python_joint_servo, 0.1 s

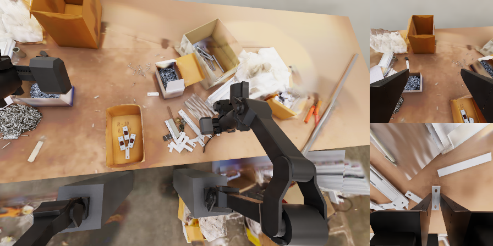R joints -8 94 54 -50 0 -12, 260 -268 33, 0 -1 -100, 7 -100 1, 11. L joints 1 69 73 -43 1 1, 351 233 291, 77 0 -63, -1 -100 0, 86. Camera 141 -21 630, 23 -18 -96, -4 -98 17
right.servo_j([-0.138, 1.636, 0.938, -0.874, 0.008, -0.211])
right.gripper.move(0.011)
left.servo_j([0.015, 1.200, 1.272, -0.756, 0.019, 0.015])
left.gripper.move(0.086)

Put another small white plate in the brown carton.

right.servo_j([-0.046, 1.560, 0.980, -0.993, 0.004, -0.116])
right.gripper.move(0.006)
